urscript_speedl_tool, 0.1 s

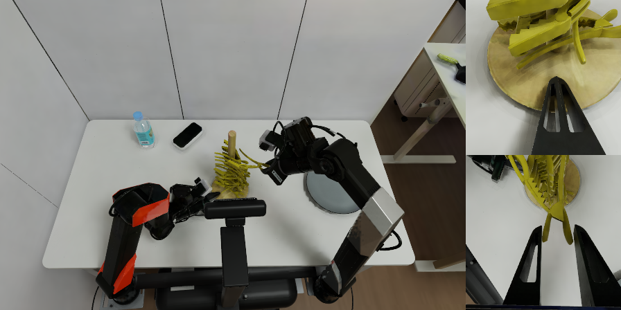R 112 694 405, -53 78 32, 55 3 84, 23. L -36 938 435, 75 37 55, 58 2 -81, 0. Camera 953, 2 84 54, 100 -2 0

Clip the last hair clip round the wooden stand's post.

speedl(in_tool([0.114, 0.025, 0.080, -0.10, -0.07, -0.07]), a=5) # right
rq_move(255) # right
speedl(in_tool([0.000, 0.000, 0.000, -0.01, 0.03, -0.02]), a=5) # left
rq_move(255) # left
